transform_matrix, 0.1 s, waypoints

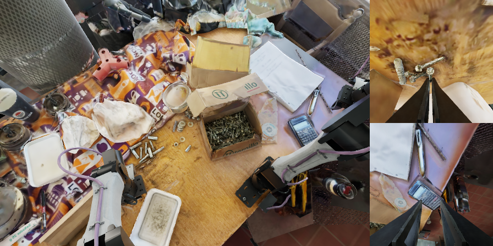R -21 -593 142, 2 -4 -100, -95 -31 0, 33. L 274 126 14, -23 6 -97, -35 -94 3, 4. Camera 146 3 794, 25 -24 -94, -69 -72 0
right matrix: 0.305 -0.952 0.016 -0.021 -0.951 -0.306 -0.041 -0.593 0.044 -0.003 -0.999 0.142; gripper: 0.033
left matrix: 0.908 -0.350 -0.230 0.274 -0.346 -0.936 0.057 0.126 -0.235 0.027 -0.972 0.014; gripper: 0.004

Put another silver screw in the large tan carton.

right matrix: 0.309 -0.951 0.015 -0.021 -0.950 -0.310 -0.037 -0.592 0.040 -0.002 -0.999 0.142; gripper: 0.034
left matrix: 0.911 -0.343 -0.228 0.277 -0.344 -0.938 0.037 0.123 -0.227 0.044 -0.973 0.029; gripper: 0.000
